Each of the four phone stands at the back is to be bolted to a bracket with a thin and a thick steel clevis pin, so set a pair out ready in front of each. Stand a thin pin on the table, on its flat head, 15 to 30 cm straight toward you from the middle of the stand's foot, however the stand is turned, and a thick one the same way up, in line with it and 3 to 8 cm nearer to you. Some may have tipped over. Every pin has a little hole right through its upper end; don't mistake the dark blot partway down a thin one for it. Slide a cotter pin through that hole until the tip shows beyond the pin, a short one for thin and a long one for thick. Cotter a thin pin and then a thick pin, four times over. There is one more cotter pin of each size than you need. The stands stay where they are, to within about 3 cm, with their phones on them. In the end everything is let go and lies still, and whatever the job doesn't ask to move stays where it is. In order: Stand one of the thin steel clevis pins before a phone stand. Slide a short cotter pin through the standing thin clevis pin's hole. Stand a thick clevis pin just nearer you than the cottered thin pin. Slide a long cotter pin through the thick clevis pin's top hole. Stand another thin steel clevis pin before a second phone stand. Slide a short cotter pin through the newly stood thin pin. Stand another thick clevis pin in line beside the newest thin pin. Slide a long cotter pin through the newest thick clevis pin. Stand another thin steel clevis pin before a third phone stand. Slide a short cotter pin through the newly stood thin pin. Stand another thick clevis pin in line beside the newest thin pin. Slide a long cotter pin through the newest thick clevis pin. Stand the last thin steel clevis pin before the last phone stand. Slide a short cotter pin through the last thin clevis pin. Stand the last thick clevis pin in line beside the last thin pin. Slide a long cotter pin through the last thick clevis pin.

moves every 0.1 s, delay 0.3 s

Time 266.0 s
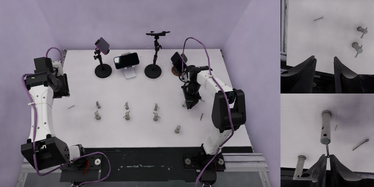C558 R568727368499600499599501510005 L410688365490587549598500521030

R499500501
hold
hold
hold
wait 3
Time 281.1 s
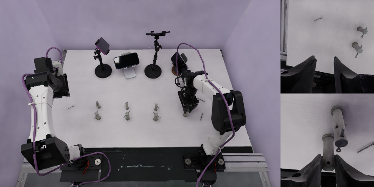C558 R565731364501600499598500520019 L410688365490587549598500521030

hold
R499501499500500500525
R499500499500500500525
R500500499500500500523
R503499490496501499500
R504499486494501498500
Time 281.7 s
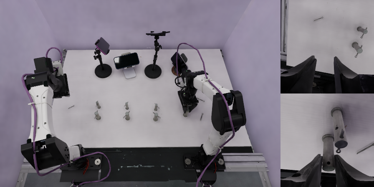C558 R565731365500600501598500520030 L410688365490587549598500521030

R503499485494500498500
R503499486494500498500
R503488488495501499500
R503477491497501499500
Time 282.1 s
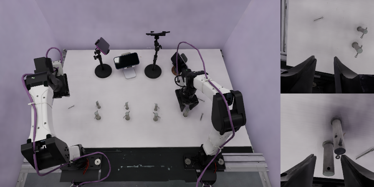C558 R564731367499600504598500520043 L410688365490587549598500521030

R505462498499498499500
R506447508502495500500
R516449521504489501500
R527460524504483501500
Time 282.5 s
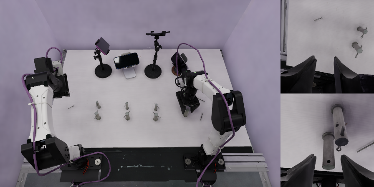C558 R565730363501600497598500520043 L410688365490587549598500521030

R530474520501482500500
R532486521500479499500
R531492526499476499500
R524496523500478499500
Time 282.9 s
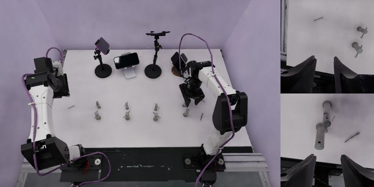C558 R572716369500600500596500527043 L410688365490587549598500521030

R527499526501477499500
R530502528501475499500
R525501526502479500500
R525510527502478500500
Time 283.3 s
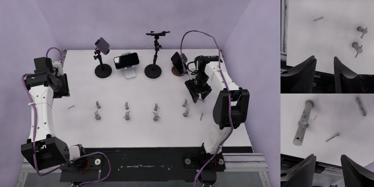C558 R579716374500600498591501542043 L410688365490587549598500521030

R524517526502476499500
R518515526503479500500
R514521526504480500500
R511522524505482500500
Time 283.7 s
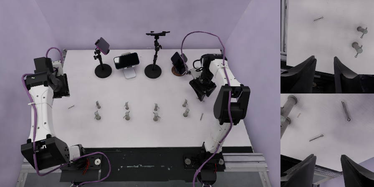C558 R588718378500600496582503557043 L410688365490587549598500521030

R509523522506483499500
R507525516504486499500
R505525512503489499500
R504521511503491499500
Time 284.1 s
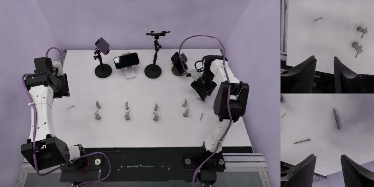C558 R592724383500600496572503570043 L410688365490587549598500521030

R503518511503493499500
R502515510502494499500
R502515509502495499500
R502515507501496499500
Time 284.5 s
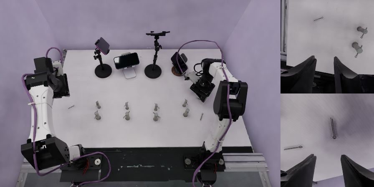C558 R593730384500600497565502576043 L410688365490587549598500521030

R502515505501496499500
R502513506501497499500
R502510505
R502507505
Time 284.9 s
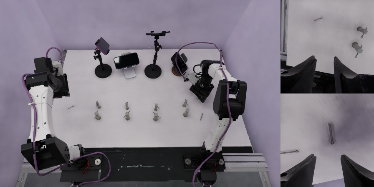C558 R593733385500600498562502578043 L410688365490587549598500521030

R502505505
R502505504
R502505504
R502505503
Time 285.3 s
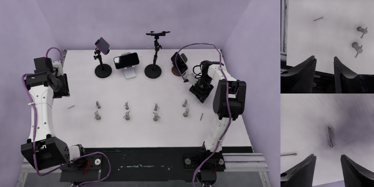C558 R593734385500600498561502579043 L410688365490587549598500521030

R501503502
R501502501
hold
hold
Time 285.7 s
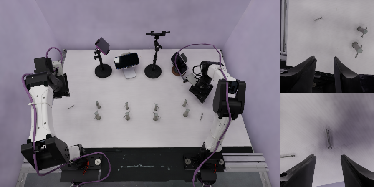C558 R593735386500600499561501580043 L410688365490587549598500521030

hold
hold
R501505500500495500474
R501508500500492500474
R501511499500490500480
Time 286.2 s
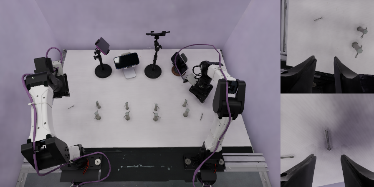C558 R593736386500600499560501580043 L410688365490587549598500521030

R501510501500490500500
R502509502501492501500
R502508503501495501500
R501509502501496501500
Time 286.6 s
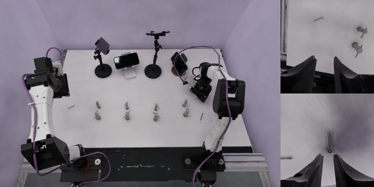C558 R593738385500600498555501583017 L410688365490587549598500521030

R500508502
R500506502
R499504502
R499503502
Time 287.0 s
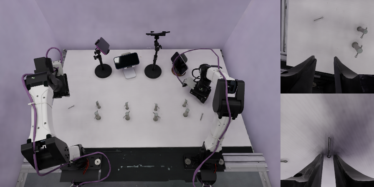C558 R594741386500600498550501587017 L410688365490587549598500521030

R499503502
R499503502
R499503502
R499503502
R500503502
R500503502
R499503502
R499503502
R499503502
R499503502
R500503502501500500483
R499503502501500500483
R499503500500500501490
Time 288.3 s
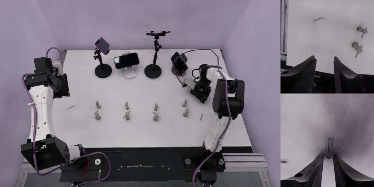C558 R594741386500600498549501587016 L410688365490587549598500521030

R499503498499500501494
R499503498499500501494
R498503499500500501494
R498492498500502501494
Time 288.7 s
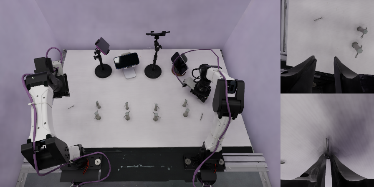C558 R594741387501600500549500587006 L410688365490587549598500521030

R498481496499504501494
R493469486499511501494
R488456477500517501494
R482453469501523501494
R479452463504526500494
R478461465503522501494
R476473461501523501494
R476480460501525501494
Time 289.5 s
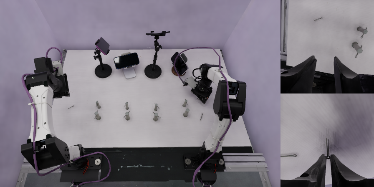C558 R593736381501600498560501580006 L410688365490587549598500521030

R480484466501522501494
R478482467503523501494
R478482469504524501494
R480485472504521501494
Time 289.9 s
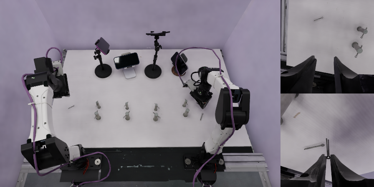C558 R587731369501600496574502567006 L410688365490587549598500521030

R478485470504522501494
R478486471504522500494
R478488470504521500494
R479488473504519500494
